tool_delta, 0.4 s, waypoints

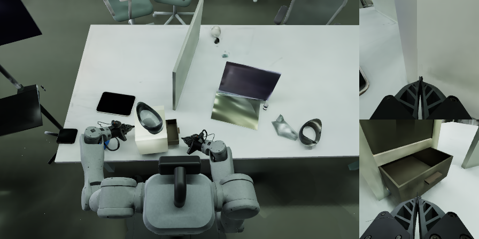R 46 1160 527, -71 50 50, 57 0 82, 0. L -251 1155 600, 69 50 52, 60 -1 -80, 0. Camera 1231, 2 87 49, 100 -2 0

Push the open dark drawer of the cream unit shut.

R507479521501500500500 L499504511499500500500
